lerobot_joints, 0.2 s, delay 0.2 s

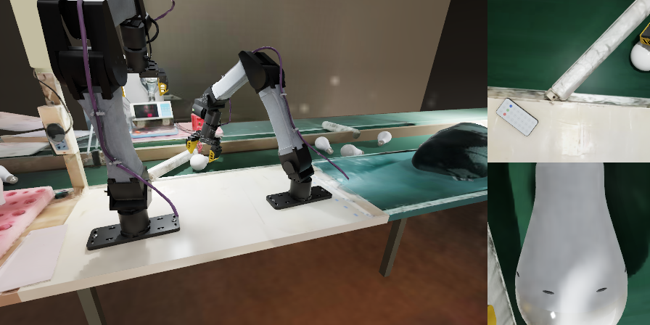R joints 26 118 86 -46 -15 68, 372 -1 43, 8 32 -94, -64 -71 -29, 82. L joints -15 77 98 -84 -8 -15, 269 181 304, 47 1 -88, 3 -100 0, 93. Camera -526 150 366, 87 -33 -37, -35 -94 0
{"right_j1.pos": 25.8, "right_j2.pos": 117.8, "right_j3.pos": 86.5, "right_j4.pos": -46.1, "right_j5.pos": -14.7, "right_j6.pos": 68.2, "right_grip.pos": 88, "left_j1.pos": -15.0, "left_j2.pos": 76.5, "left_j3.pos": 98.0, "left_j4.pos": -84.3, "left_j5.pos": -7.7, "left_j6.pos": -14.9, "left_grip.pos": 100}

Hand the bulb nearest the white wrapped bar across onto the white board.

{"right_j1.pos": 26.8, "right_j2.pos": 121.6, "right_j3.pos": 82.6, "right_j4.pos": -38.1, "right_j5.pos": -15.1, "right_j6.pos": 68.1, "right_grip.pos": 87, "left_j1.pos": -15.0, "left_j2.pos": 76.5, "left_j3.pos": 98.0, "left_j4.pos": -84.3, "left_j5.pos": -7.7, "left_j6.pos": -14.9, "left_grip.pos": 100}
